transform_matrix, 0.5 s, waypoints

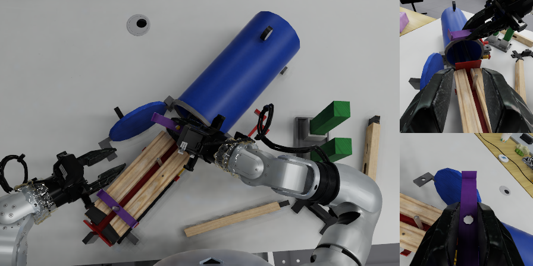R 286 52 200, 53 75 -41, 85 -44 28, 16. L 225 153 224, 49 -80 -34, -84 -55 7, 28. Camera 123 12 839, 23 -1 -97, -4 -100 0
right matrix: -0.033 0.850 0.526 0.286 0.495 -0.444 0.747 0.052 0.868 0.285 -0.406 0.200; gripper: 0.016
left matrix: 0.241 -0.835 0.494 0.225 -0.248 -0.546 -0.801 0.153 0.938 0.071 -0.338 0.224; gripper: 0.028

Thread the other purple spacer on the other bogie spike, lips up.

right matrix: 0.301 0.761 0.575 0.252 0.388 -0.648 0.655 0.084 0.871 0.026 -0.490 0.178; gripper: 0.000
left matrix: 0.241 -0.835 0.495 0.225 -0.248 -0.546 -0.801 0.153 0.938 0.070 -0.338 0.224; gripper: 0.030
